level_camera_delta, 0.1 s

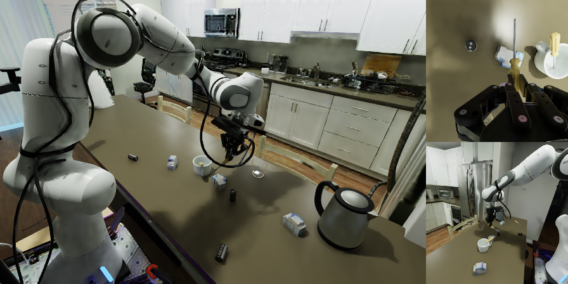R 78 481 730, -20 98 -2, -70 -13 70, 16. Camera 628, 1 49 87, 100 -2 0

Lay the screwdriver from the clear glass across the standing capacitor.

R497514492485449502484
